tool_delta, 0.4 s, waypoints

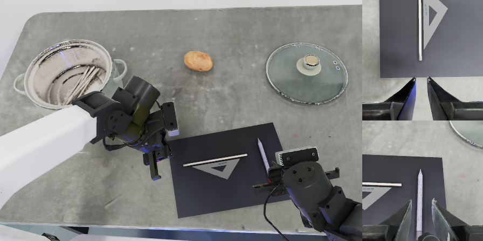R 178 610 228, -11 68 73, 99 -1 17, 23. L -71 616 266, 40 92 5, 16 -1 -99, 12. Camera 720, -6 87 49, 100 7 0

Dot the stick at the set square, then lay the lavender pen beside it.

R502501499499501502501 L503500498500501501499
